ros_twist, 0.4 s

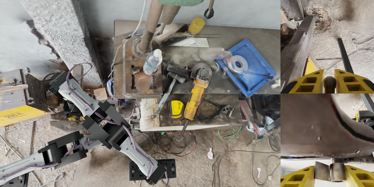R 234 20 -12, -47 1 -88, 6 -100 -4, 34. L 151 -88 -239, -2 19 -98, -100 1 3, 12. Camera 140 -150 807, 25 -13 -96, -3 -99 13

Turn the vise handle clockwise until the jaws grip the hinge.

right_twist: {linear: {x: 0.000, y: 0.000, z: 0.000}, angular: {x: 0.00, y: 0.00, z: 0.00}}
right_gripper: {position: 0.000}
left_twist: {linear: {x: -0.005, y: -0.001, z: 0.001}, angular: {x: 0.00, y: 0.00, z: 0.00}}
left_gripper: {position: 0.000}
